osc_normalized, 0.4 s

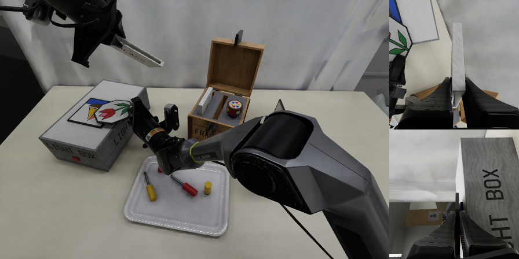R 436 160 117, 78 62 -7, -6 -4 -100, 5. L 421 143 335, 69 -7 -72, 65 -37 66, 12. Camera 20 -22 492, 68 0 -73, 2 -100 1

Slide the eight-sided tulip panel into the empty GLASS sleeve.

[-0.067, -0.156, 0.322, -0.174, -0.200, 0.028, 1.00, 0.000, 0.000, 0.000, 0.000, 0.000, 0.000, 1.00]
